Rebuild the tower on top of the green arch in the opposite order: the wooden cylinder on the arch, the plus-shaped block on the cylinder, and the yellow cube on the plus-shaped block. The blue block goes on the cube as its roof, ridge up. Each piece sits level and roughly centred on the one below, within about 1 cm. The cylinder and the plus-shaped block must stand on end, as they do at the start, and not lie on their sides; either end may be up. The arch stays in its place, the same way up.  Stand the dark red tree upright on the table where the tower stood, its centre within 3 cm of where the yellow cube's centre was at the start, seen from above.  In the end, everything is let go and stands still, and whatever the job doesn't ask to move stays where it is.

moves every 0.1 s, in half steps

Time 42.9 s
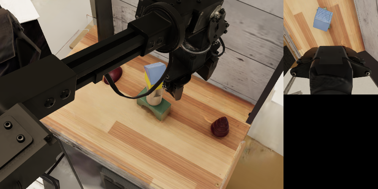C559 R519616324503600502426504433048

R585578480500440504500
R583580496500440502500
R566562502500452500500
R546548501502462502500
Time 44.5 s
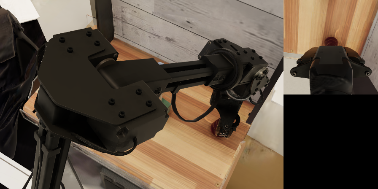C559 R535639321502600501467501406047

R496538502498500502492
R496526502500500502484
R496514502500502500484
R498506502500500500484
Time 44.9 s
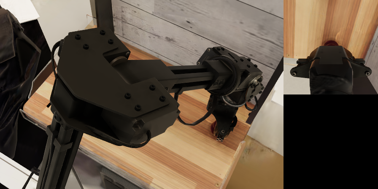C559 R535644322502600500467501406028

R498502502500500500484
R498502500500500500484
R498502502500500500492
R496502502500500502492
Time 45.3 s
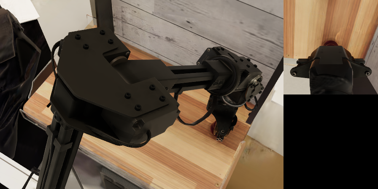C559 R535644322502600500467501406026

R498502500500502500492
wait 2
R504484504502500498490
R509466509
R486446498502508500490
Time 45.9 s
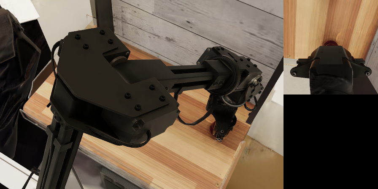C559 R534643321500600499465499406026

R467434486500518500490
R445418471502530498490
R423418457502538500490
R408422463502546498490
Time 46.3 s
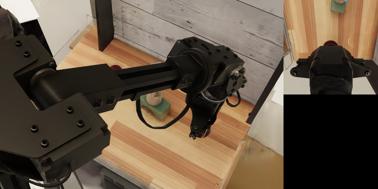C559 R522630315499600499443499418026

R398430474502550498490
R391444501502544498490
R385452523502542498490
R386474541504532498490
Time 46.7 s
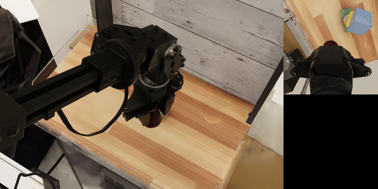C559 R500621316499600500416499445026

R389490551504522498490
R432548532500508500490
R473594509500498500490
R493592493
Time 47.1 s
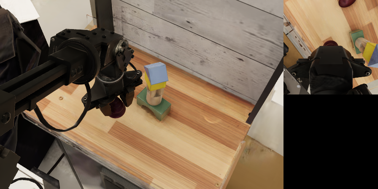C559 R487631323501600503414502450026

R497572492494502503490
R500542496
R502524496498500500490
R504510500
